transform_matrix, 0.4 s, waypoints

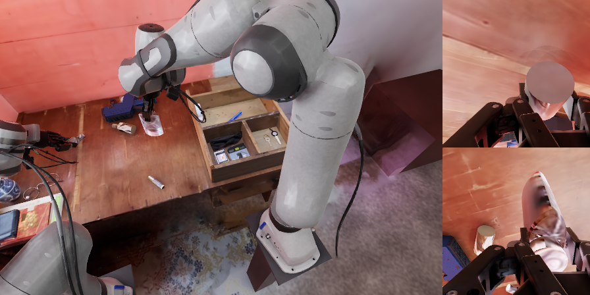R 512 5 215, 10 23 -97, -92 39 0, 39. L 670 358 36, 28 -57 -77, 90 44 0, 38. Camera -199 0 857, 57 -23 -79, -38 -92 0
right matrix: -0.379 -0.920 0.098 0.512 -0.890 0.392 0.234 0.005 -0.253 0.002 -0.967 0.215; gripper: 0.039
left matrix: -0.342 0.896 0.284 0.670 0.689 0.445 -0.573 0.358 -0.639 0.000 -0.769 0.036; gripper: 0.038

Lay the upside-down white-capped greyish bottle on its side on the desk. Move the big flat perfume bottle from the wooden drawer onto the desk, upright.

right matrix: -0.200 -0.979 0.048 0.520 -0.945 0.206 0.255 0.152 -0.259 0.006 -0.966 0.204; gripper: 0.000
left matrix: -0.342 0.896 0.282 0.669 0.690 0.443 -0.573 0.357 -0.638 -0.001 -0.770 0.036; gripper: 0.000
